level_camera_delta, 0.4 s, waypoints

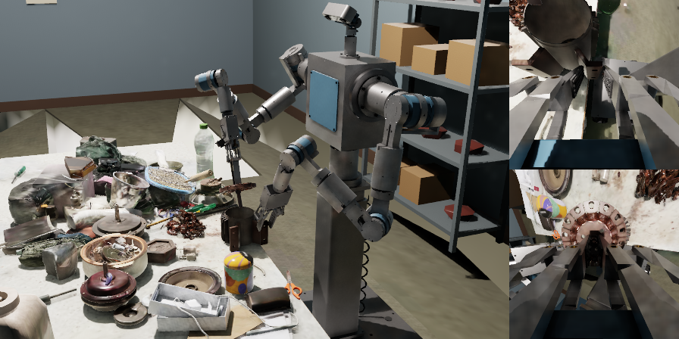R -60 692 1794, 15 90 -42, -30 44 85, 10. L 34 828 1728, -18 83 52, 91 -6 42, 32. Camera 909, 0 34 94, 100 0 0

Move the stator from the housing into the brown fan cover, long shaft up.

R481489496466501487490 L503446475513492487516
